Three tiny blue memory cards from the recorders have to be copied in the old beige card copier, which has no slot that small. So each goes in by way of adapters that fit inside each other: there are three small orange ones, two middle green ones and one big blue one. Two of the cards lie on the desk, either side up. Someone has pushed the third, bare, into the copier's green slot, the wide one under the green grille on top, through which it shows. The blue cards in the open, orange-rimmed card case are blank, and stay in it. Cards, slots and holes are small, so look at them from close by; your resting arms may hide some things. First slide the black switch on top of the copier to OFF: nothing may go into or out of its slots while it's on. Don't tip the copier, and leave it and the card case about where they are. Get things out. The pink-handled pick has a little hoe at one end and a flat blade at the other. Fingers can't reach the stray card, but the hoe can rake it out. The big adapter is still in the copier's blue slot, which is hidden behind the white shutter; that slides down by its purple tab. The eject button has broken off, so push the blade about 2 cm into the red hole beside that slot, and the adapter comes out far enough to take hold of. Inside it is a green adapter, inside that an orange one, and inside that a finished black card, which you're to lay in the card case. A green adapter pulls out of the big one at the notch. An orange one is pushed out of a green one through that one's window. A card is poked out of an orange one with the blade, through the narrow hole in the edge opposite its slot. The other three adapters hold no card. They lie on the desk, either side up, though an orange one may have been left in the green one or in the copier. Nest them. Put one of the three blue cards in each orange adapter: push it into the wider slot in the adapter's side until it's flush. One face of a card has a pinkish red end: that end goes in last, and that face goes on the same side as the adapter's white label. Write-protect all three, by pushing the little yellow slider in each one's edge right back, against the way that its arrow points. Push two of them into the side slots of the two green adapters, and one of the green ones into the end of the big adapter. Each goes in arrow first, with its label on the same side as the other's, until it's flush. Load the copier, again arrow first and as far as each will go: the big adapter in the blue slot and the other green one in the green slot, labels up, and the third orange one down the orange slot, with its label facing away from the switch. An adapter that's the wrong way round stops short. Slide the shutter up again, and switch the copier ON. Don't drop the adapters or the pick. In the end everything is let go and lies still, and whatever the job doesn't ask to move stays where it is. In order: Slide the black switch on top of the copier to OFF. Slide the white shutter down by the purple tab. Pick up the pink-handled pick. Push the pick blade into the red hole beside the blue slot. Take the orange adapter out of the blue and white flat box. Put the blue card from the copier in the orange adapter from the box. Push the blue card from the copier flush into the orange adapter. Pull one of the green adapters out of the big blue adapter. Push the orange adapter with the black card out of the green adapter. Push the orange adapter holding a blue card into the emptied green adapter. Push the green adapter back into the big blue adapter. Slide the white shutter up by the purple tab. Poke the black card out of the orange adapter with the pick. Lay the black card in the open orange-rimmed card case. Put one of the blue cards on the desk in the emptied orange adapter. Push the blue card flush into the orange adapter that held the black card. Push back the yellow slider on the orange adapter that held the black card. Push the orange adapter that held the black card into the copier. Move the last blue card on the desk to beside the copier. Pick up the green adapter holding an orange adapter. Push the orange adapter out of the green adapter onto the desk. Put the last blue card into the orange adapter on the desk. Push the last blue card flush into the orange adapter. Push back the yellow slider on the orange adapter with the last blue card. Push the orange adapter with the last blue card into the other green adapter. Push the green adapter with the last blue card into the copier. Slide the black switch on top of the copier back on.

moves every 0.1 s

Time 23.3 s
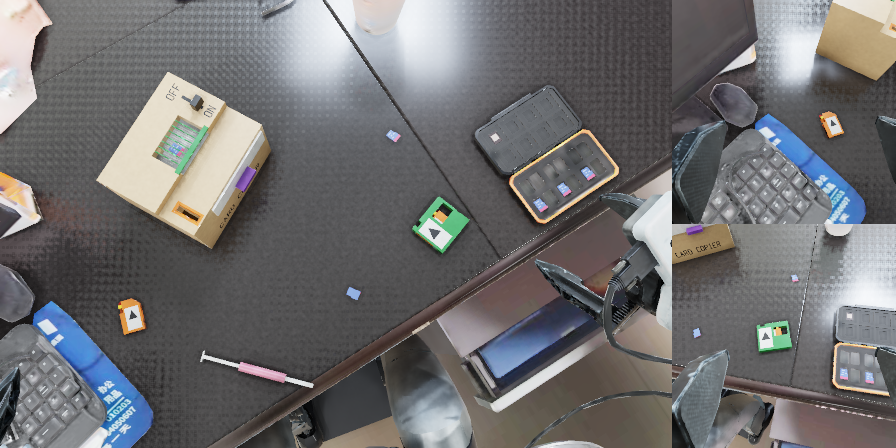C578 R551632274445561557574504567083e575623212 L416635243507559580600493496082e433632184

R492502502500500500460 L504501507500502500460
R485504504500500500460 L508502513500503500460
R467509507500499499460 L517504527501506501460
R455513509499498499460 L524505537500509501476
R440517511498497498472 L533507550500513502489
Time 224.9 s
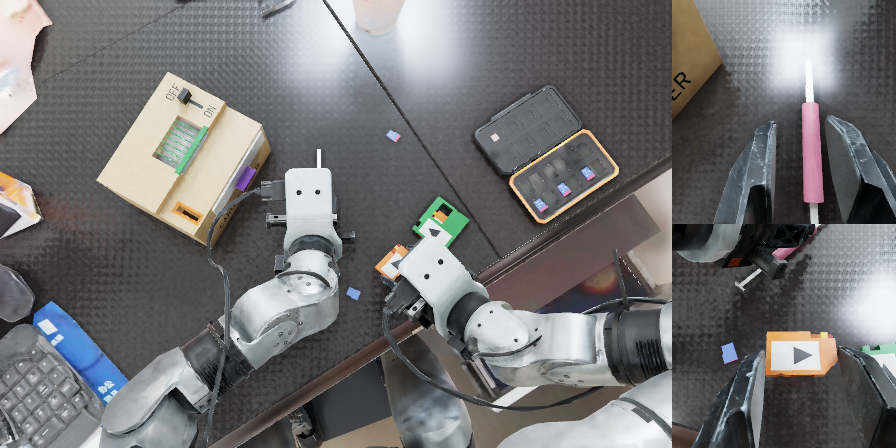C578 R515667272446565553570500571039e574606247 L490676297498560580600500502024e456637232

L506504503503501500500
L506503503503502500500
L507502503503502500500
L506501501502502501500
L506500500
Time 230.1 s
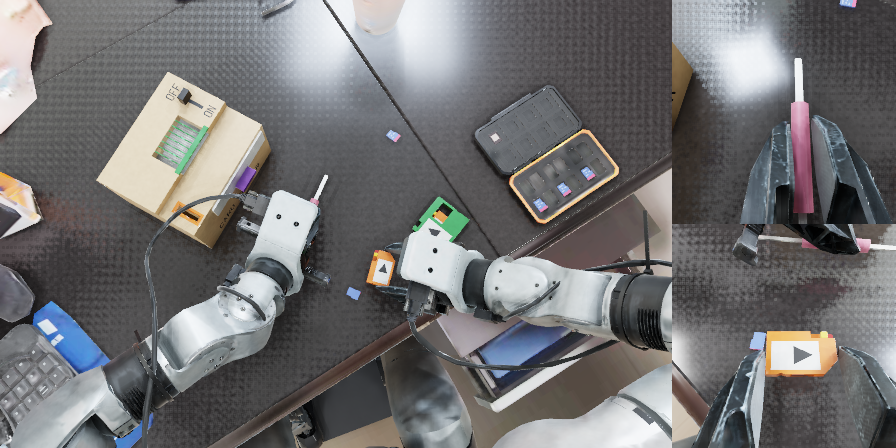C578 R510669270422560515521503598039e572605250 L490672287538559571588500453009e439629228

R497514499502463503490 L508501462500546500491
R499513500502468502490 L505501463501545500491
R500512502502479501490 L503501463501544500491
R500512505502488500490 L499503465500542500491
R501507506502496500490 L496504470500536501491
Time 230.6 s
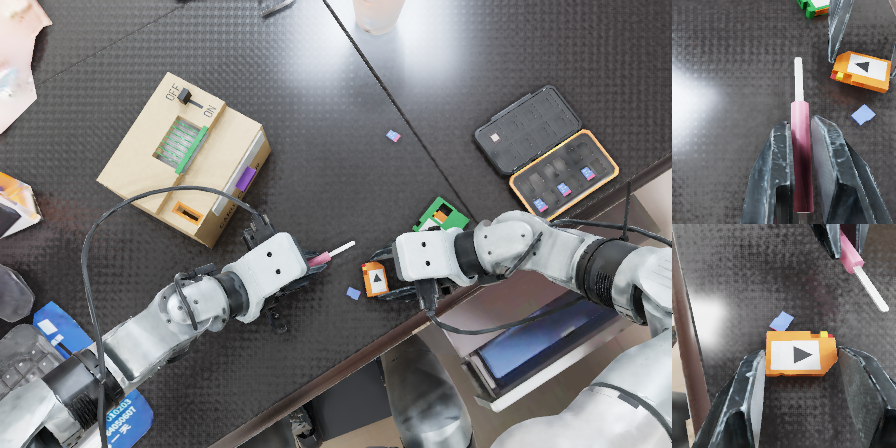C578 R509675268420558485483503599039e567613254 L493671272575558533541498409009e432622225

R500502506 L495504474500531501491
R500498506 L494508484501519501491
R499497505 L495512491501511501491
R498498505 L496510497500504501491
R498498505 L495507499
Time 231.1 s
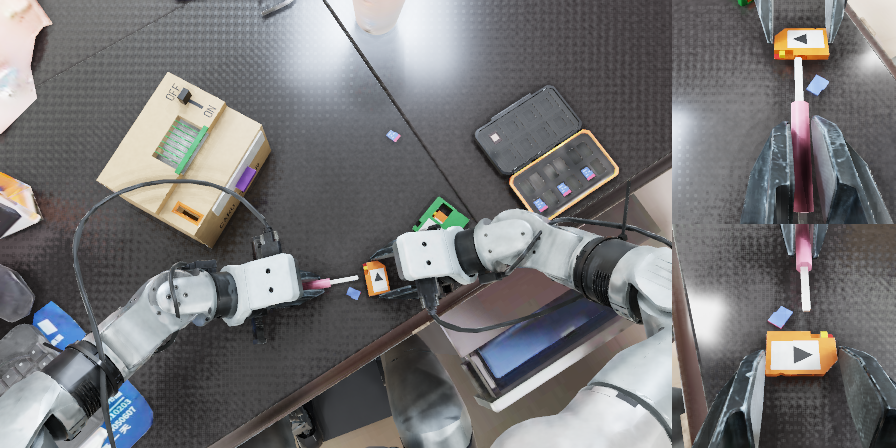C578 R510676268420558484482502598039e567614254 L493674266581557514517499402009e433623226

R498498505 L495504500
R499498505 L496502500
R499497505 L497502500
R499498505 L497502500
R498498505 L497502500
R498497505 L497502500
R498498505 L497502500
R499498505 L497502500
R499498505 L498502500
R498497505 L498502500
R498497505 L498502500
R498498505 L498502500
R498498505 L498502500
R498497505 L498501501
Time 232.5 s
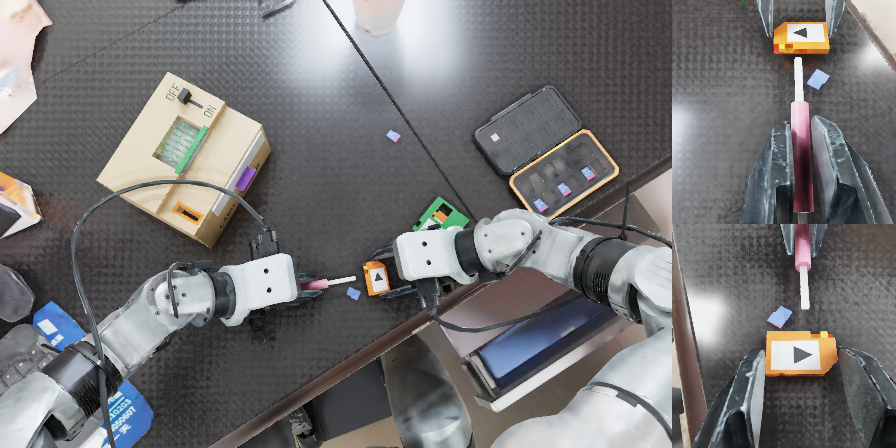C578 R510676268420558484482502598039e567614254 L492674266580558514518499402009e433623226

R498498505
R498498505
R499498505
R498498505
R498498505
R499497505
R498497505
R498497505
R498498505
R498498505 L502501500
R499498505 L504502500
R499498505 L505503500
R499498505 L506503499
R499498505 L506504498
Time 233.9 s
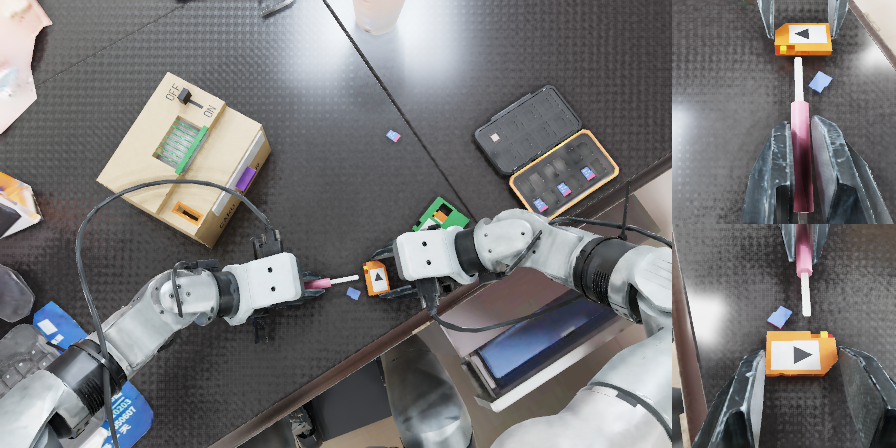C578 R510676268420558484482502598039e567614254 L493675266580558514518499402009e433623227

R498497505 L506504498
R498498504 L505503498
R498498503 L503502498
R499498503 L501502498
R499498503 L501501498
R499498503 L501501498
R499498503 L501501498
R499498503 L501501498
R499498503 L501501498
